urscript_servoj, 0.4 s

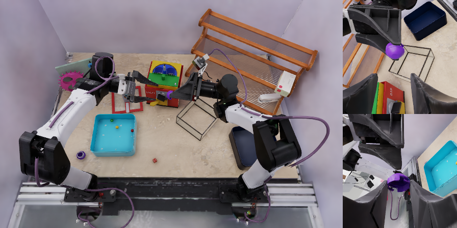R joints 20 95 51 59 -62 71, 300 -14 289, 11 99 11, 54 4 -84, 32. L joints -16 85 71 -20 78 63, 299 53 302, -11 -99 -11, -87 15 -48, 49. Camera -155 3 963, 48 -2 -88, 0 -100 2
servoj([0.3576, 1.6504, 0.8883, 1.0216, -1.0908, 1.2313]) # right
rq_move(164) # right
servoj([-0.2810, 1.4860, 1.2371, -0.3529, 1.3649, 1.0961]) # left
rq_move(117) # left

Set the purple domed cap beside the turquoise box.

servoj([0.3582, 1.6537, 0.8901, 1.0146, -1.0875, 1.2251]) # right
rq_move(255) # right
servoj([-0.3303, 1.4812, 1.1997, -0.1986, 1.3194, 0.9636]) # left
rq_move(118) # left
